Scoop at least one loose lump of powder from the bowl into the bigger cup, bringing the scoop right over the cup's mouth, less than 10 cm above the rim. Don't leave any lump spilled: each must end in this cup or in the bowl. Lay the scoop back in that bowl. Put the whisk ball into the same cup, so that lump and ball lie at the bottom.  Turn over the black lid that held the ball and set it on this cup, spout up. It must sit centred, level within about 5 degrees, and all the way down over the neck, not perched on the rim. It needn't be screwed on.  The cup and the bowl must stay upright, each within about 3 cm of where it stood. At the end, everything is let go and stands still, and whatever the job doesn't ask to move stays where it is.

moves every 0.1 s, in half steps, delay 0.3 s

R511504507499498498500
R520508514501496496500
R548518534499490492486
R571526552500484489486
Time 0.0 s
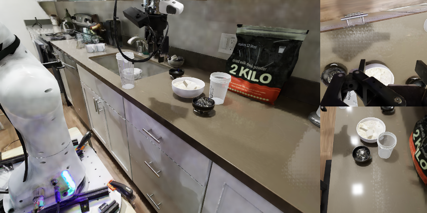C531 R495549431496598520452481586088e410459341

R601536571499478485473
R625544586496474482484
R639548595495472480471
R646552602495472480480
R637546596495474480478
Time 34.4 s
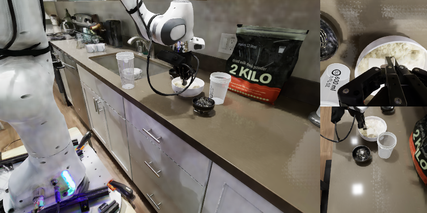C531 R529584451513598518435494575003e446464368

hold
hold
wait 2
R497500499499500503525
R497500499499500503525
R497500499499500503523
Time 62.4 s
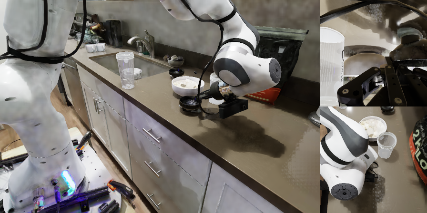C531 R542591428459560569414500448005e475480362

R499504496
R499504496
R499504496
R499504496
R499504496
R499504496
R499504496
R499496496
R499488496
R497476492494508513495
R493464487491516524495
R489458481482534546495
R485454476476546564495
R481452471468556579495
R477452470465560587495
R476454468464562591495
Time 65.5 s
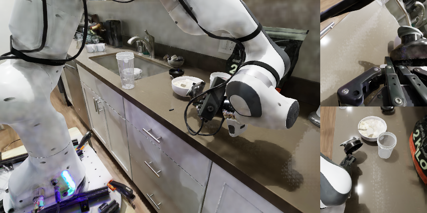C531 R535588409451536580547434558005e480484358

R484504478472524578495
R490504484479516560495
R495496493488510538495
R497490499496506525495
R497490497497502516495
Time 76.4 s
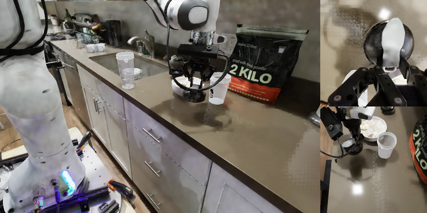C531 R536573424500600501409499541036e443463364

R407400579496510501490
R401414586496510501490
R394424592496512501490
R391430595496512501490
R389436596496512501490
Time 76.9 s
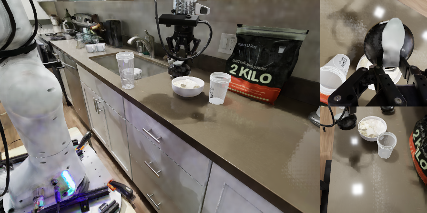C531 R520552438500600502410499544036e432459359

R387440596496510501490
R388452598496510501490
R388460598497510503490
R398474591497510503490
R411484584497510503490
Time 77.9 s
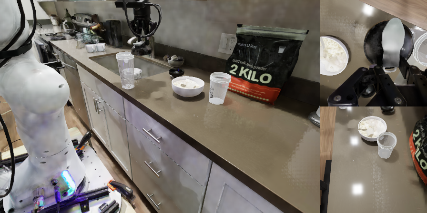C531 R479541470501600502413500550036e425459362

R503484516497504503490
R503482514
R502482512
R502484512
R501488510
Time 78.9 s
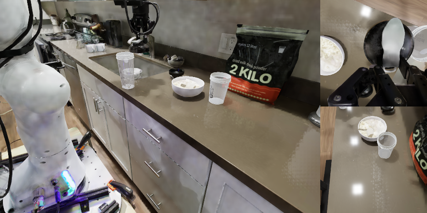C531 R477540474499600500415499552036e427460365

R501500496
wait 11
R477504514505500507490
R457506530512500515490
R429514552517500524490
R411520571521502531490
R426532566519500523490
R444540558514500516490
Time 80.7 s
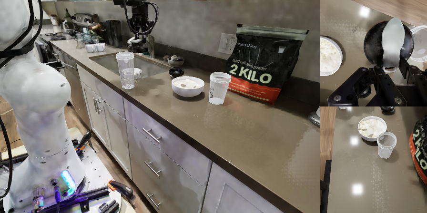C531 R475540475496600501415496552036e427460366

R465536544510500509490
R473528539507500508490
R478516535506502506490
R480508534506502506490
R480506533506504506490
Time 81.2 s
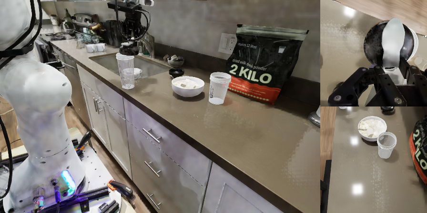C531 R464545482487599507415486551036e427460367

R478504535506504506490
R476504536506504506490
R477504538506504506490
R479506537504504505490
R481506536503504503490
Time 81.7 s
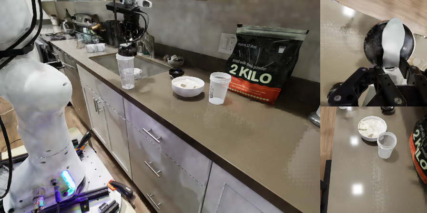C531 R461546484487599507415485551036e427460368

R485506535500504500490
R487506534499504496490
R493504534498504494490
R495504534497504492490
R498504530
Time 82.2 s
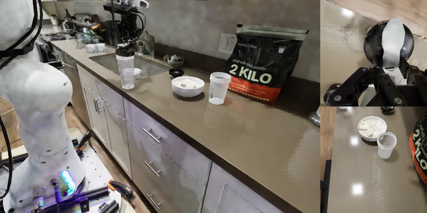C531 R458546485488599507415486551036e427461368

R500504530
R499504528
R499504528
R499506528
R499510528
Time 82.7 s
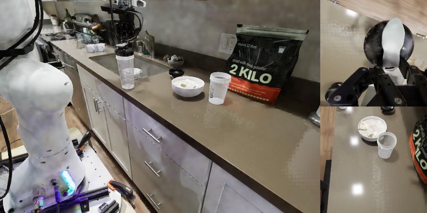C531 R457546486492600505415490552036e427461369

R497512529
R497514529
R495518529
R495520529
R495520529
R495520529498502501490
R495522529497502497490
R493524530494502494490
R494526525491500493490
R492528520489500493490
R491530516490500495490
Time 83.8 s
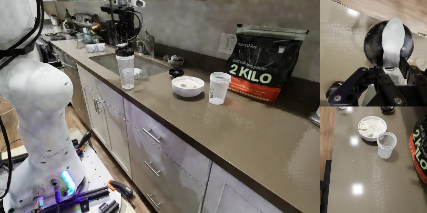C531 R457547487494600504415492552036e427461370

R491532512490502495490
R496534508490502497490
R498534505492502501490
R499534504492502503490
R499534503492502503490
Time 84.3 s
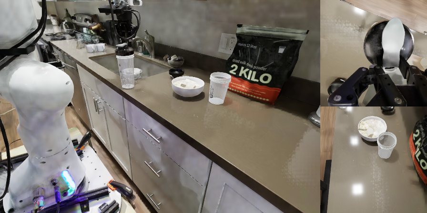C531 R456547490500600502415499552036e428462373

R499534503492502503490
R499534503492502503490
R499534503492500503490
R499534503492500503490
R499534503492500503490
R498534501494500502490
R498528501494500502490
R498522501494500502490
R498506501494500502490
R500492500495500504490
R507480495498500507490
R514470493501500510490
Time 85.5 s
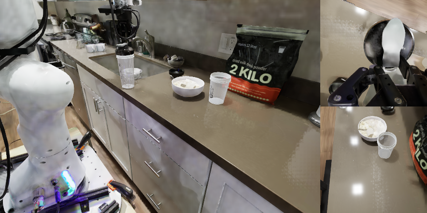C531 R456547490501600501415501552036e428462373

R530466483511500519490
R539464474520500527490
R540468469521500529490
R533476467521500522490
R514484478516498516490
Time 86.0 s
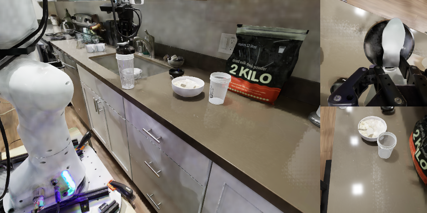C531 R459545489498600502415497553036e428462372

R497492491512498511490
R489494498509498507490
R490494501508500506490
R492494503508500504490
R492494503508500504490
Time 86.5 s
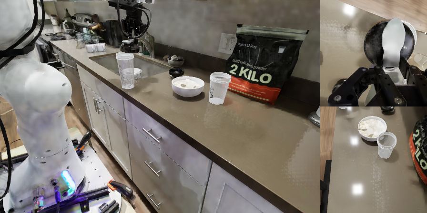C531 R465542484488599508416485553036e428461368

R494494500506498504490
R497496499
hold
hold
hold
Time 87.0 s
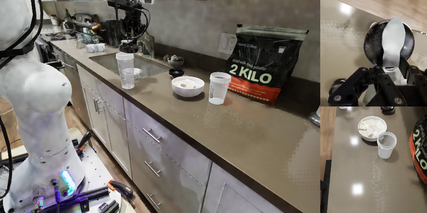C531 R463542485486598511416482552036e427460367

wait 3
R498508505
R494516506
R488526513
R481534517
R479530520
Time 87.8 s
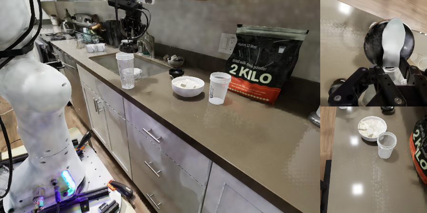C531 R464542484485598511416482551036e427460366

R481522519
R483512519
R483506519
R481504519
R480502522
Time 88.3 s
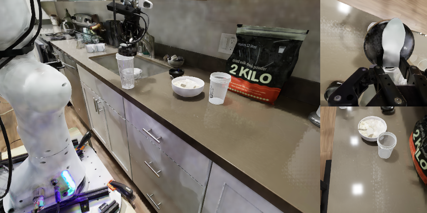C531 R462546486485598512416482550036e427460367

R480502522
R481504524497506499490
R483504523497506497490
R486504522495504493490
R490506518493504492490
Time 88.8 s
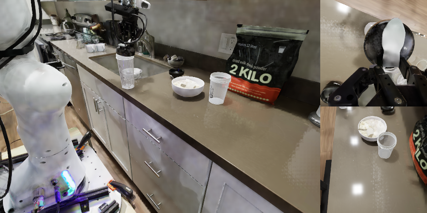C531 R459546487485598512415481550036e427460368

R493506517490502489490
R498508518489502487490
R500508517489502487490
R501506516490502491490
R501506515491502493490
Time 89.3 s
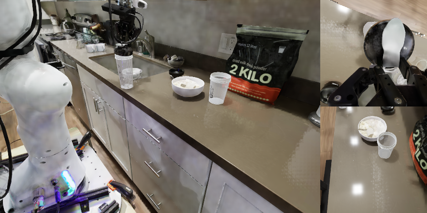C531 R456546488487599511416483551036e427461368

R502506512492504494490
R501506510492504494490
R501510510492502494490
R501512510492502496490
R503512509492502496490
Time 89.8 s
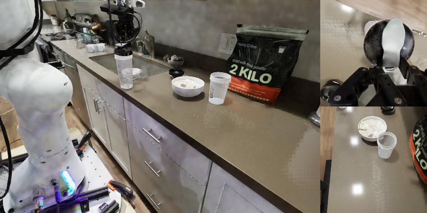C531 R455546489490599510415487551036e427461369

R503510509494502496490
R504508511494502494490
R502508512494502494490
R502506512495502493490
R504506511495502493490
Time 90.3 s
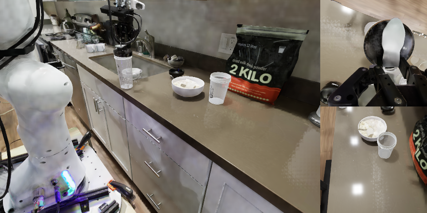C531 R455548490490599509415487551036e427461370

R504506511492502490490
R504508511490504484490
R503510514488504483490
R501510515485502482490
R503508514486502484490
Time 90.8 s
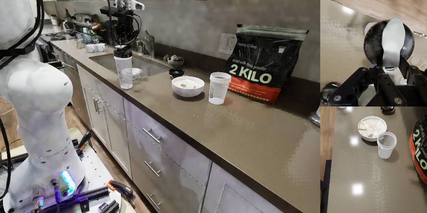C531 R455549489491599508415488551036e427461371

R507508513487502486490
R508506510490504489490
R507504508491504493490
R507502508492504494490
R507502508492502494490
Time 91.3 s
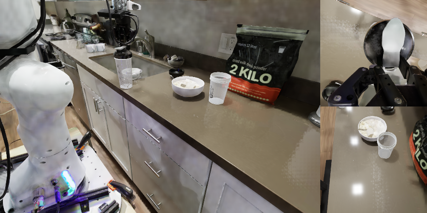C531 R454551490498600504414497551036e427462373

R506502506492502494490
R506502506494502494490
R505502509494502496490
R503500508
R503500503
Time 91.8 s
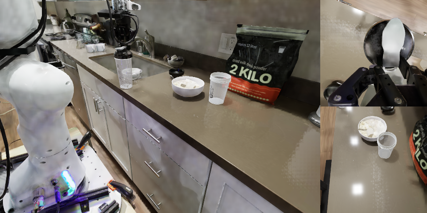C531 R454551490500600502415499552036e428462374

hold
hold
hold
hold
hold
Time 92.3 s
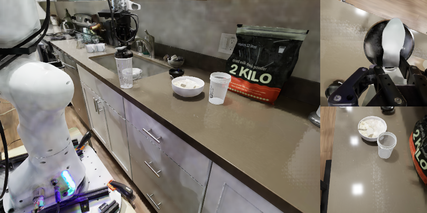C531 R455552492501600500415501553036e429463376

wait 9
R501500497500500500516
R501500497500500500516
R501500497500500500516
R501500497500500500509
hold
hold
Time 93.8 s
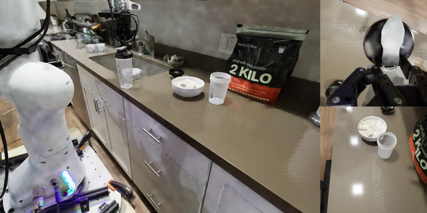C531 R455552491501600499415501553047e429463376

hold
hold
hold
hold
hold
hold
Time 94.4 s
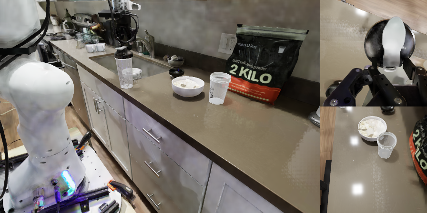C531 R455552491501600499415501553051e429463376

R498494501
R498490501
R497478492
R495468485
R489456462
R483448440
R479452421
R473460410
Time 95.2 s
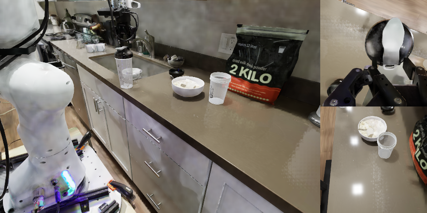C531 R455549490502600500415502553051e427462374

R474472420
R474482433502500506500
R480492456503500508500
R483498476501500508500
R488502491501500508500
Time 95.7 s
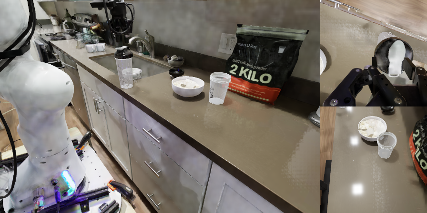C531 R453541478505600499415504553051e422459363

R489502500501498508500
R491502503501498508500
R489500504503498508500
R493500505502500506500
R495498504
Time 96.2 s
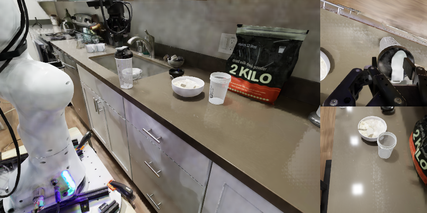C531 R452540474504600499415504553051e420459358

hold
hold
hold
hold
hold
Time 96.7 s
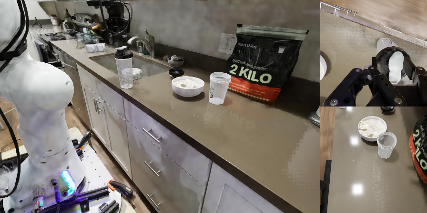C531 R451540474502600500415501553051e420459358

hold
hold
hold
hold
hold
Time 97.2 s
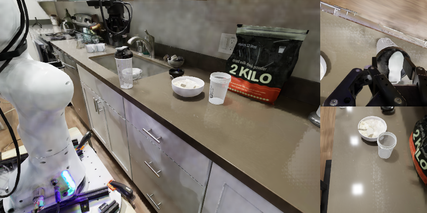C531 R451540474501600500415501553051e420459358

hold
hold
hold
hold
hold
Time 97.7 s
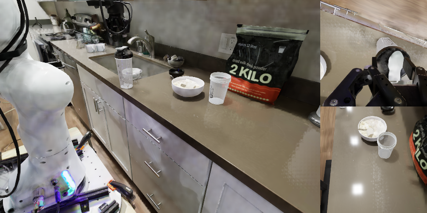C531 R451540474502600500415501553051e420459358

done
